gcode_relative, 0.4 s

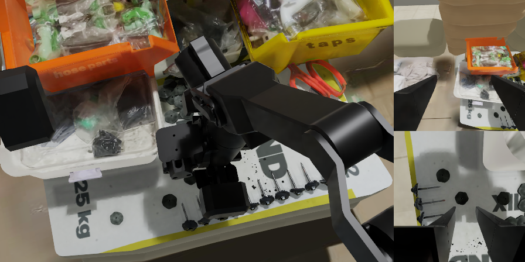R 296 -67 25, 0 24 -97, 99 -14 -4, 30. L 349 165 328, 75 -1 -66, -3 -100 -2, 86. Camera 104 5 739, 33 -11 -94, -31 -95 0

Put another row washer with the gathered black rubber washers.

T1 G91 G1 X-2.1 Y10.9 Z-0.6 A0.2 B0.1 C-0.5 S30.9
